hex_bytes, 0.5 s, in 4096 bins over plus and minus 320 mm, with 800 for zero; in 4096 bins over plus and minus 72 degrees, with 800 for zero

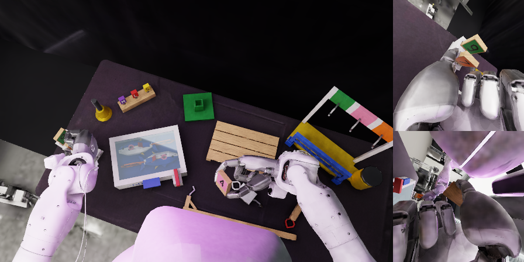R 78 807 123, -78 14 -61, 56 -28 -78, 42, tips -54 -69 198, -52 -122 198, -27 -77 97, -7 -80 91, 11 -88 81. L -412 929 290, -77 50 39, 46 1 89, 42, tips -52 70 195, -51 122 196, -27 77 97, -6 80 92, 12 87 83. Camera 1032, 0 94 34, 100 0 0

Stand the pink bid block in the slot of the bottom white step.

800800800800800800FFF8008008008008008008008008008008008008008008007D17FE81C800800800FFF800800800800800800800800800800800800800800800
